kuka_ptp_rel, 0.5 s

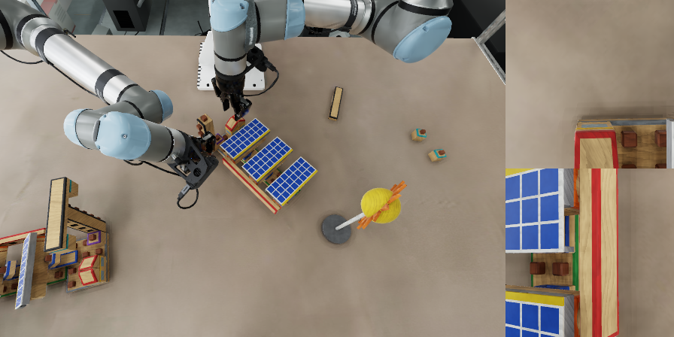R joints 41 -47 73 -62 146 29, 471 -63 101, -33 38 -87, 56 -66 -50, 1. L joints -22 -138 -98 -79 -105 -205, 332 1 123, 0 0 -100, 76 65 0, 50. Camera 800 5 697, -43 7 -90, 6 100 5

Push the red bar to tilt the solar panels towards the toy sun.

R: PTP_REL {A1 -1.26, A2 0.62, A3 -2.41, A4 2.81, A5 -1.04, A6 1.24}
R: GRIP(0.5)
L: PTP_REL {A1 0.95, A2 1.08, A3 4.47, A4 -5.64, A5 0.68, A6 -1.10}
L: GRIP(49.2)
